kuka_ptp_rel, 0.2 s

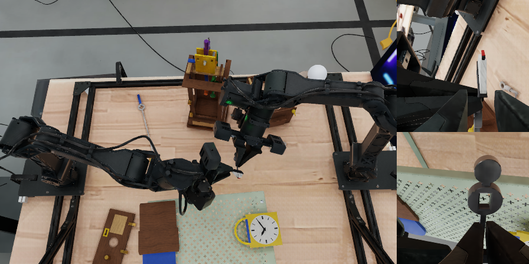R joints -13 100 92 -67 -40 86, -28 -77 236, -59 33 -74, -17 -94 -29, 2. L joints -14 98 73 -3 -24 61, -56 -45 251, 20 -88 -43, -37 34 -86, 16. Camera -287 1 1009, 41 3 -91, -1 -100 -4

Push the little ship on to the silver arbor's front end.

R: GRIP(0.0)
L: PTP_REL {A1 0.40, A2 1.16, A3 0.72, A4 0.37, A5 0.56, A6 0.12}
L: GRIP(14.2)
